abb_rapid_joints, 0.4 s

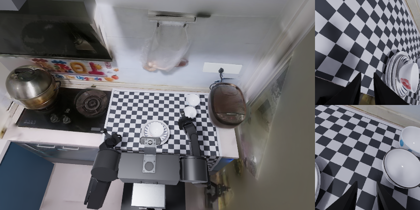R joints -5 16 5 -107 -14 14 58, 448 -190 117, 75 23 -63, 38 -91 12, 29. L joints -19 -18 3 135 49 47 -61, 275 251 124, 65 -24 -72, 40 -69 60, 19. Camera -192 -45 1345, 52 3 -85, 6 -100 0
T_ROB_R: MoveAbsJ [-4.6,15.8,5.3,-107.1,-14.5,13.7,57.8], vmax, fine, tool0;
T_ROB_R: g_MoveTo 28.7;
T_ROB_L: MoveAbsJ [-19.5,-18.4,2.6,135.3,48.6,46.9,-61.0], vmax, fine, tool0;
T_ROB_L: g_MoveTo 19.0;

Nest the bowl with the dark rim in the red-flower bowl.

T_ROB_R: MoveAbsJ [-9.7,15.9,4.3,-96.0,-13.6,13.2,52.6], vmax, fine, tool0;
T_ROB_R: g_MoveTo 30.1;
T_ROB_L: g_MoveTo 19.9;
